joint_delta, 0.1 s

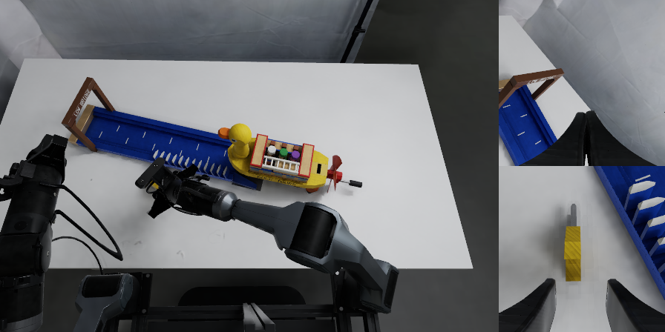R joints 83 129 -97 -17 31 25, 253 205 76, 36 46 -82, 79 -61 0, 36. L joints -2 39 -50 18 36 -64, 244 348 357, 92 22 -31, 38 -64 67, 0. Camera -6 2 851, 38 -2 -92, -1 -100 2

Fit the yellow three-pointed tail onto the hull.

R504506497495487503499 L503504504498491505501
